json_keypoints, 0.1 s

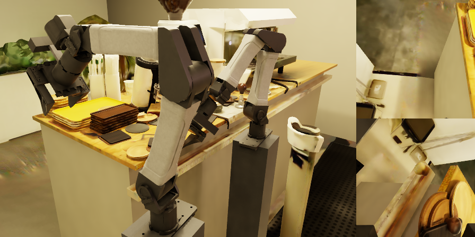R 204 -40 19, 28 63 -72, 64 44 63, 34. L 341 311 233, 77 0 -64, 0 -100 0, 74. Camera -338 736 481, 53 -77 -36, -82 -57 0
{"right": {"points": [169.9, -115.9, 106.3, 186.5, -52.2, 2.4, 220.9, -28.5, 36.4]}, "left": {"points": [248.8, 310.8, 309.9, 341.2, 263.7, 233.3, 341.1, 357.7, 233.0]}}

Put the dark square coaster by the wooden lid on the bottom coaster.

{"right": {"points": [171.2, -114.4, 105.6, 188.8, -50.3, 2.2, 222.9, -26.7, 36.7]}, "left": {"points": [248.8, 310.8, 309.7, 341.1, 263.7, 233.1, 341.0, 357.7, 232.8]}}
